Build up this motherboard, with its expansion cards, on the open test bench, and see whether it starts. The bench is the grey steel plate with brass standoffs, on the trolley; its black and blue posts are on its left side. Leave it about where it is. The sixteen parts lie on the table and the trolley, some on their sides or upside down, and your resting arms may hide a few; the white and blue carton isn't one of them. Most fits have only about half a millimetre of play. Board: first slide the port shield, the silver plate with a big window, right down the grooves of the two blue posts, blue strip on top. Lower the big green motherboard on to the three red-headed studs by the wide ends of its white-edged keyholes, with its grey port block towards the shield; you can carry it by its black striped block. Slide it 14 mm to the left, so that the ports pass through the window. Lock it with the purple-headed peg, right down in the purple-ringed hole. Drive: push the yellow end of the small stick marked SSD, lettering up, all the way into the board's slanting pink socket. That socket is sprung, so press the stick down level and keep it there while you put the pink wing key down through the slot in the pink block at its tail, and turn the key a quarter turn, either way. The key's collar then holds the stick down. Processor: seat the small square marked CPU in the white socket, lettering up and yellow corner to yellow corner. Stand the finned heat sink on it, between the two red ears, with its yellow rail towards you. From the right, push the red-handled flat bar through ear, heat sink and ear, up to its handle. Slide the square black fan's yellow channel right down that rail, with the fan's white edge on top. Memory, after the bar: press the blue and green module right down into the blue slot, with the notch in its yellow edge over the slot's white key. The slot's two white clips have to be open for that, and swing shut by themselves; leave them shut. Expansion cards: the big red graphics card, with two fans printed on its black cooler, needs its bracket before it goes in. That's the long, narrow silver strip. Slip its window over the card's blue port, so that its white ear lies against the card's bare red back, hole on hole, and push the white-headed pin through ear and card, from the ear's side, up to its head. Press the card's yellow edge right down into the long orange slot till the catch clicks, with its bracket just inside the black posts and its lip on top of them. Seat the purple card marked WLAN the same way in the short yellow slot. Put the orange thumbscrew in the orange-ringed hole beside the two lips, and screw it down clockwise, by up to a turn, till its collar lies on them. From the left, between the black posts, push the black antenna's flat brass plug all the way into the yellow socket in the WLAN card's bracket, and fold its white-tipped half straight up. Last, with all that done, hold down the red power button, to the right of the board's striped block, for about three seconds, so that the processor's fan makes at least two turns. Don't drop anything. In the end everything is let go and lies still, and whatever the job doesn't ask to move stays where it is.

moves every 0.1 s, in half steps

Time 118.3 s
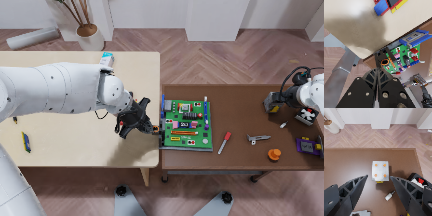C559 R618680367500587549600500499061e625606260 L491672332544590494551480584000e432559288

R503494512
R503490508
R502488506
R502490506
R502490506
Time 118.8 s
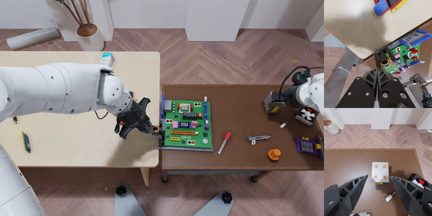C559 R618680368501587549600500498061e625606261 L491672332544590494551480584000e432559288

R502492504
R502494502
R500496502
hold
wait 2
R500512506
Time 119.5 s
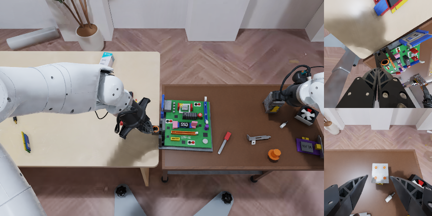C559 R618679368501587550600500498061e625606261 L491672332544590494551480584000e432559288

R499524514
R497532516
R497532512
R498526504
R498526502
